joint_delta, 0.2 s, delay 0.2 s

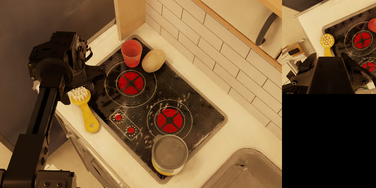R joints 43 1 21 0 66 -24, 207 193 79, -1 -2 -100, 91 -40 0, 51. Camera 77 -92 728, 29 29 -91, 71 -71 0

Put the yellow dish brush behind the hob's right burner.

R509526493501476510500
